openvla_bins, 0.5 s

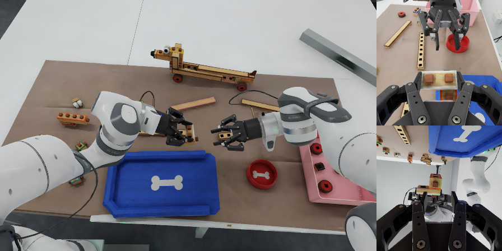R 98 44 876, -96 22 15, 14 89 -44, 47. L 7 25 876, 81 27 52, 4 86 -51, 63. Camera 975, 2 -51 -86

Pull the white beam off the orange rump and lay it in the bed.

112 130 131 125 127 132 139 128 128 128 128 128 128 69
